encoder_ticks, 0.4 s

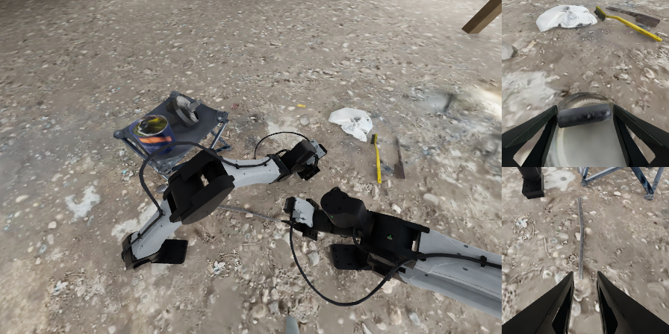R joints 57 55 18 -7 -14 -13, 112 -89 82, 17 72 -67, 97 -24 -1, 34. L joints -58 144 102 5 0 0, 341 -215 24, 42 -69 -59, -85 -53 0, 79. Camera 51 13 568, 43 3 -90, 2 -100 -2
2702,2672,2256,1964,1891,1906,34,1385,3688,3214,2105,2047,2046,79

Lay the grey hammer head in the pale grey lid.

2702,2672,2256,1965,1891,1906,34,1418,3519,3035,2069,2155,2138,80
